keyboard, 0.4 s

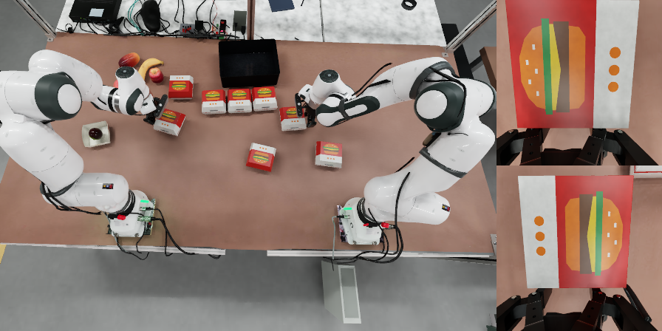R 322 1106 600, 0 100 0, -8 0 100, 60. L -460 1112 610, 0 100 0, -29 0 -96, 59. Camera 1133, 1 95 30, 100 -1 0

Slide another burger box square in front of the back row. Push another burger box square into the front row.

R> s1 L> d44 s16 q3 x1
